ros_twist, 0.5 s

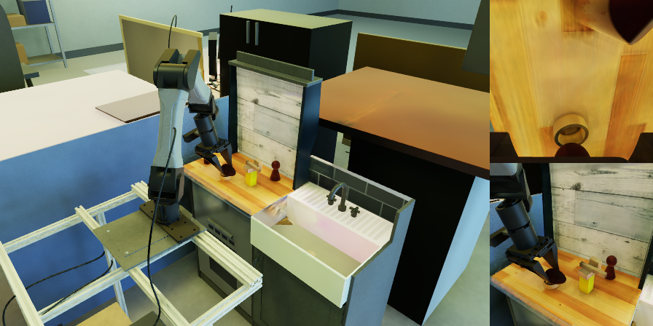R 316 139 49, 19 -16 -97, 98 0 19, 37. Camera -379 -714 690, 59 64 -49, 74 -68 0

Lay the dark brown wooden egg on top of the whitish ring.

twist: {linear: {x: 0.001, y: 0.001, z: 0.002}, angular: {x: 0.00, y: 0.01, z: 0.00}}
gripper: {position: 0.031}
